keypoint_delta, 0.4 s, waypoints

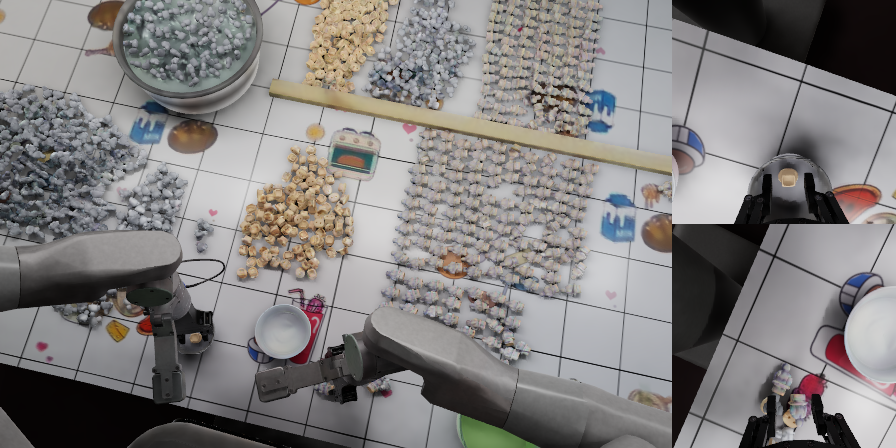R -4 1054 75, -26 96 -6, -24 0 97, 34. L -243 1071 148, 3 98 -21, -99 0 -13, 32. Camera 1104, 0 95 31, 100 0 0

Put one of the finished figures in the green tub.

R490507487499501505500501496 L500500500
